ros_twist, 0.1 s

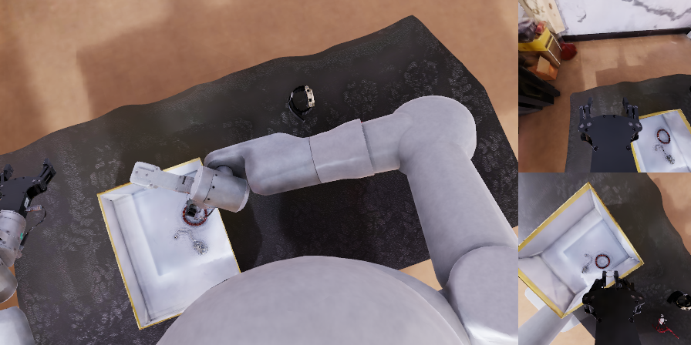R 316 86 159, 17 27 -95, 82 -57 -1, 19. L 456 365 265, 78 -15 -60, -17 -99 2, 69. Camera 142 -6 1194, 17 -6 -98, -32 -95 0

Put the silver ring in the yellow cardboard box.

right_twist: {linear: {x: 0.005, y: 0.054, z: -0.005}, angular: {x: 0.03, y: -0.04, z: 0.04}}
right_gripper: {position: 0.017}
left_twist: {linear: {x: 0.000, y: 0.000, z: 0.000}, angular: {x: 0.00, y: 0.00, z: 0.00}}
left_gripper: {position: 0.069}
